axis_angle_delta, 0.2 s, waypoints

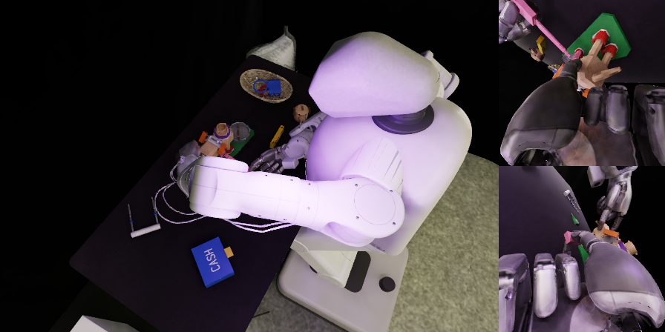R 360 56 58, 41 91 -8, -6 12 99, 8, tips -41 -87 194, -42 -102 195, -25 -77 96, -5 -81 91, 14 -87 80. L 518 107 96, -3 -50 -87, 100 -7 0, 55, tips -48 64 200, -48 131 199, -22 72 103, -2 75 100, 16 82 87. Camera 62 534 1045, 27 -43 -86, -85 -53 0

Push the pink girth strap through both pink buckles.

right position: 0.1 0.0 -0.1; rotation: -0.01 1.00 -0.01 2.0; gripper: 0.0; thumb: 0.0 0.0 0.0; index: 0.0 0.0 0.0; middle: 0.0 0.0 0.0; ring: 0.0 0.0 0.0
left position: 0.0 0.0 0.0; rotation: -0.33 0.10 0.94 0.1; gripper: 3.9; thumb: 0.0 0.0 0.0; index: 0.0 -0.1 0.0
